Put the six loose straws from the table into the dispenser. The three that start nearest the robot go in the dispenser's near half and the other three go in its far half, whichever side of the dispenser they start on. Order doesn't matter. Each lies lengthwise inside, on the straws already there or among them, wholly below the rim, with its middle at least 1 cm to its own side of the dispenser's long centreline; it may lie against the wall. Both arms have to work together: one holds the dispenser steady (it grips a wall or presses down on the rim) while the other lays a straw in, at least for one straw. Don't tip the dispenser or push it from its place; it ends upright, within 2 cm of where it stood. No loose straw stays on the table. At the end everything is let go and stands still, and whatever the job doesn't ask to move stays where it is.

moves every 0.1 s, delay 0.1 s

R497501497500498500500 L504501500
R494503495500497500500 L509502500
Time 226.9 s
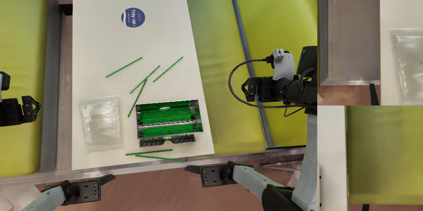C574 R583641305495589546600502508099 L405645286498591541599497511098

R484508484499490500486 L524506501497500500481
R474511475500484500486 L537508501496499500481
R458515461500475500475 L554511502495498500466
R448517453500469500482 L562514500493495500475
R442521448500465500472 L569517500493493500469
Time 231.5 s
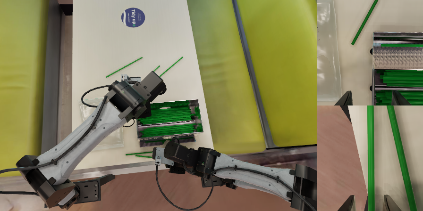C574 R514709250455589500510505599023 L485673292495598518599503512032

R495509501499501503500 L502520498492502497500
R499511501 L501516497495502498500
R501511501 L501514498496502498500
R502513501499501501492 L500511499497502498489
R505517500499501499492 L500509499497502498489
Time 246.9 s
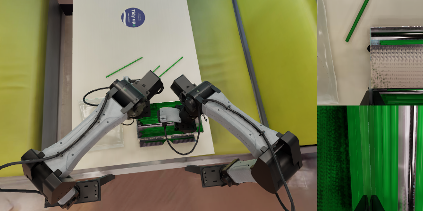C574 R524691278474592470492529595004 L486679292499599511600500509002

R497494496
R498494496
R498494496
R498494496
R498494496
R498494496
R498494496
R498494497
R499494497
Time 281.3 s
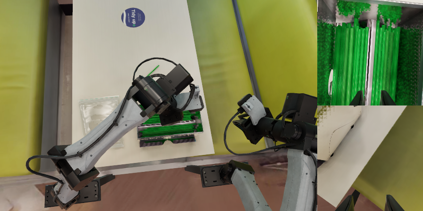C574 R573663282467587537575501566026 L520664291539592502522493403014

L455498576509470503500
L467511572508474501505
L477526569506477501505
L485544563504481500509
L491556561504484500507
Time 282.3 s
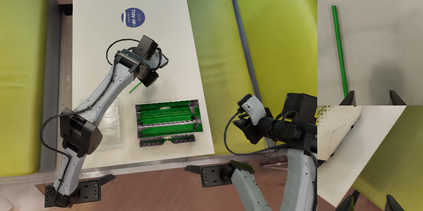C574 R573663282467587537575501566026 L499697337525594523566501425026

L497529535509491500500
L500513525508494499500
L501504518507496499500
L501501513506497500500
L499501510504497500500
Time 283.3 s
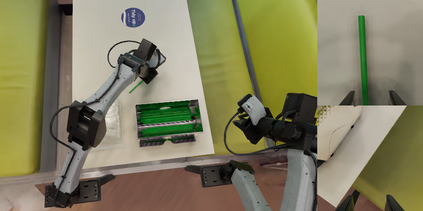C574 R573663282467587537575501566026 L498708346524592530570504429026

L498501506502497501500
L498500506502497501500
L498500506502497501500
L498500506502497501500
L498500506503497501500
L498500506503497501500
L498499506502497500500
L499500505
L499499504
L499499504
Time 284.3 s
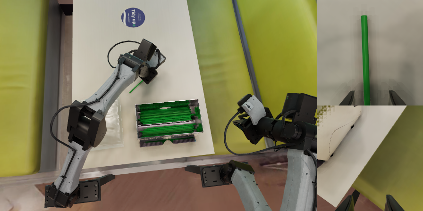C574 R573663282467587537575501566026 L498709346524592530571505430026

L499499504
L498499504
L498499504
L499499504
L499499504
L499499504
L499499504
L499503505
L499506506
L498510506
L498512506
L498513505500499501500
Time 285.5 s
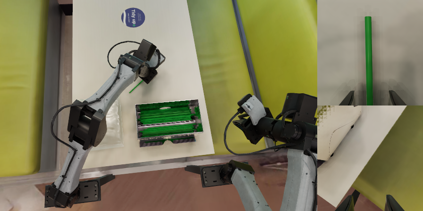C574 R573663282467587537575501566026 L498710347523592531572505431026

L498513504
L498513502
L499510501
L498514500501500501491
L497517498500500501491
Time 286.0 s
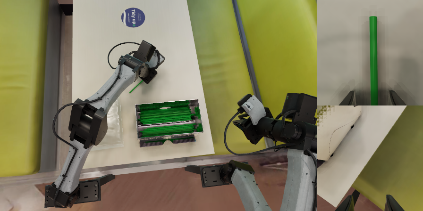C574 R573663282467587537575501566026 L498713348523592531572505431026

L496517496499500502486
L494517495498500503491
L493513494497499504494
L492509493496499505500
L492507493496499505493
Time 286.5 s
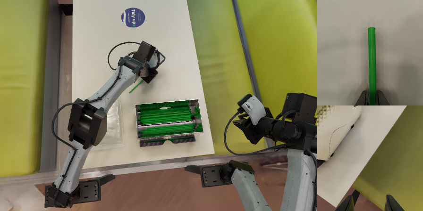C574 R573663282467587537575501566026 L499713350526590534572505431006

L492505493496499505495
L493503493497500504500
L495501492497500504500
L498490487498503504500
L501480481499505504498
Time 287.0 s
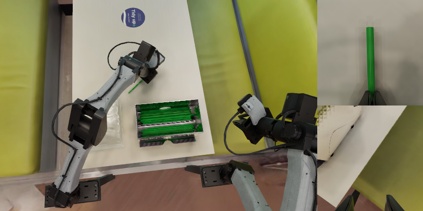C574 R573663282467587537575501566026 L498713349525591534572506431003

L506461468500510505498
L510442457501515505498
L519422448505521505498
L526408446509525504498
L527406445513526505498
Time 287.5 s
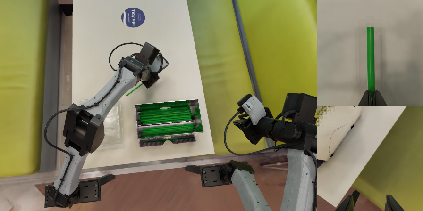C574 R573663282467587537575501566026 L501702338524592530563509423003

L524411444515527508498
L522422443516526509498
L521430442517526510498
L522443439515524508498
L523453435512522506498
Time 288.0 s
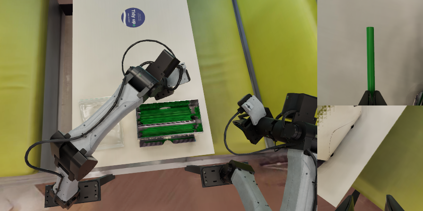C574 R573663282467587537575501566026 L514675321529588536537525410003

L522474437507519503498
L522490442504516501498
L515507459503511500498
L512513476505508497498
L507517494508505495498
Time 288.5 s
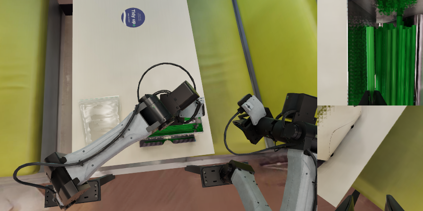C574 R573663282467587537575501566026 L524673295532589532510530405003

L506517504510504493498
L506512511512503492498
L507508514513502491498
L507499515513502491498
L507492515512501491498
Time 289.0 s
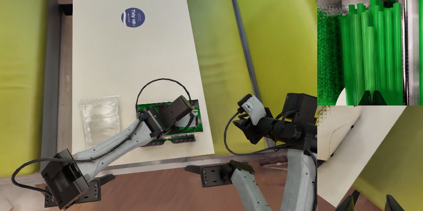C574 R573663282467587537575501566026 L523691293531590532506532405003

L506485513510501492498
L503486511508500494498
L501487510507500496498
L499488508506500497498
L497488507505500498498
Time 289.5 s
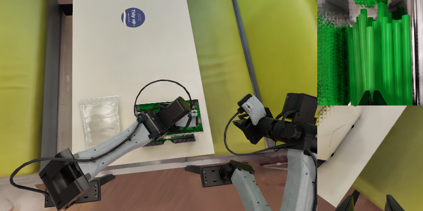C574 R573663282467587537575501566026 L525692296537585538508538408003

L497489504504500499498
L498488502503500499498
L499488501503501499498
L499488501503501499498
L499488501503501499498
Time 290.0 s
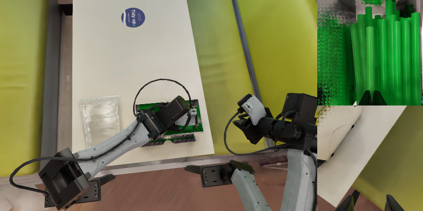C574 R573663282467587537575501566026 L525692297537585539508539408003

L499488501503501499498
L499488501503501499498
L499488501503501499498
L499489500503501498498
L500489500
L500490500
L501491501
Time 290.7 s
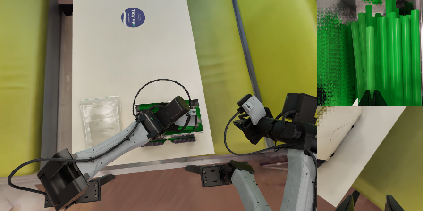C574 R573663282467587537575501566026 L524692297537584540507540409003

L501492501
L501492501
L501492501
L501493501
L501495501
L501498501
hold
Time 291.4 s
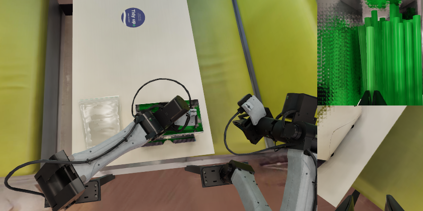C574 R573663282467587537575501566026 L525689297538583541508541409003

hold
hold
L500501500500500500514
L500501500500500500511
L500501500500500500507
hold
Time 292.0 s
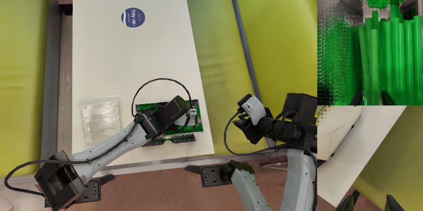C574 R573663282467587537575501566026 L525689297538583541508541409014

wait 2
L500497500
L500493500499500500500
L500480499498500500500
L499467499
L498448496498500498500
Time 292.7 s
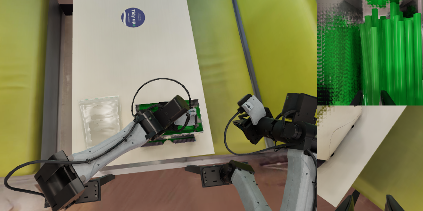C574 R573663282467587537575501566026 L524688297538583541508541409014

L494439491499501498500
L485438483499502498500
L478442478500502498500
L464458472497502500500
L454471470494502501500
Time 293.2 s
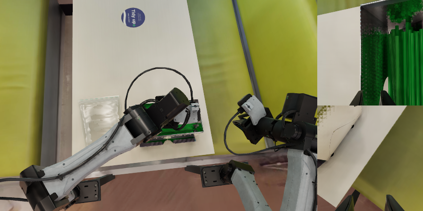C574 R573663282467587537575501566026 L521664295542579544510544411014

L438491468489501503500
L427508465484501505500
L421518462480502505500
L422519460478503504500
L425518458475504502509
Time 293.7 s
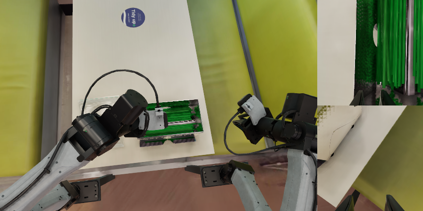C574 R573663282467587537575501566026 L493658286540583538514536408014

L428518455472506500509
L439518457472507499509
L449518457472509498500
L470514462477510497500
L484511468482509497500
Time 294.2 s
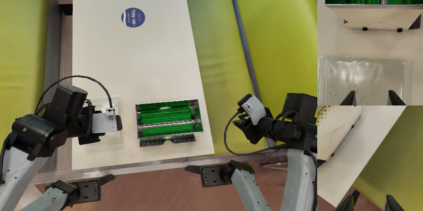C574 R573663282467587537575501566026 L463662278539590519518513402025

L497506474487508497500
L503504479490507497500
L504502484491504497500
L504502487492503497500
L504502488492502497500
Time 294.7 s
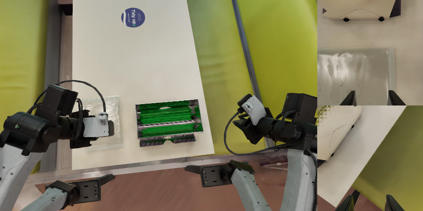C574 R573663282467587537575501566026 L460663273540591510512505401025

L504502489493502497500
L504502489493502498500
L504502489493502498500
L504502489493501498500
L504502489493501498500
L504502489493501498500
L504502489493501498500
L504502489493501498500
L503502491493501498500
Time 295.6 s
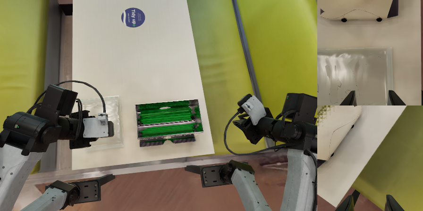C574 R573663282467587537575501566026 L460663272541591508511504401025

L503502494495501498500
L502502497496501499500
L502502499
L501502499
L501502500
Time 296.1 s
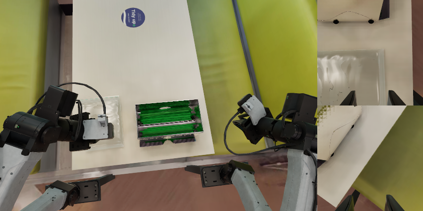C574 R573663282467587537575501566026 L461663270543590505511500401025

L501502501
L501502501
L501502501
L501502501
L501502501
L501502501
L501502501
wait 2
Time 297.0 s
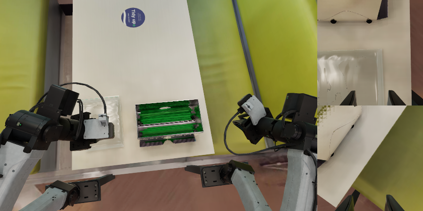C574 R573663282467587537575501566026 L461664270543590503510498401025

hold
hold
hold
hold
hold
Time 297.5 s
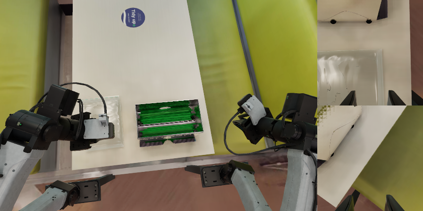C574 R573663282467587537575501566026 L461664270543590503510498401025

hold
hold
hold
hold
hold
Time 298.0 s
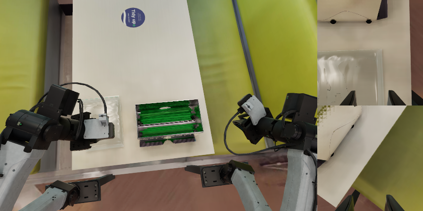C574 R573663282467587537575501566026 L461664270543590503510498401025

hold
hold
hold
hold
hold
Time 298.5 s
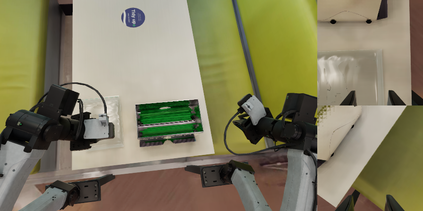C574 R573663282467587537575501566026 L461664270543590503510498401025

done
